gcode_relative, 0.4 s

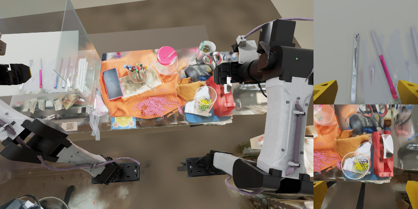R 280 -254 315, 46 1 -89, 2 -100 0, 94. L 342 491 328, 64 0 -77, -6 -100 -5, 69. Camera -9 23 798, 38 -2 -93, -7 -100 -1

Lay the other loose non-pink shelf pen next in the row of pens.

T2 G91 G1 X-3.3 Y8.2 Z-1.6 A-0.3 B-1.4 C-0.6 S70.3
